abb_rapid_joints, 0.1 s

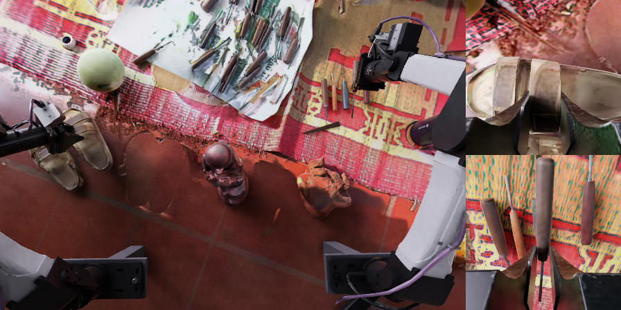R joints -11 156 102 -13 -2 -4, 510 -396 84, 40 -4 -92, -11 -99 -1, 15. L joints 40 150 83 -28 49 94, 363 469 94, 44 -61 -66, -80 -60 3, 30. Camera 177 12 835, 15 -1 -99, -2 -100 1
T_ROB_R: MoveAbsJ [-11.1,155.7,101.8,-12.7,-2.1,-4.1], vmax, fine, tool0;
T_ROB_R: g_MoveTo 15.0;
T_ROB_L: MoveAbsJ [40.1,149.8,83.4,-28.0,48.6,94.1], vmax, fine, tool0;
T_ROB_L: g_MoveTo 29.6;

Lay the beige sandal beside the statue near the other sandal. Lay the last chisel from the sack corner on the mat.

T_ROB_R: MoveAbsJ [-14.1,159.8,107.8,-12.5,-5.2,-13.1], vmax, fine, tool0;
T_ROB_R: g_MoveTo 0.0;
T_ROB_L: MoveAbsJ [41.0,152.9,87.0,-27.7,50.7,94.1], vmax, fine, tool0;
T_ROB_L: g_MoveTo 0.0;
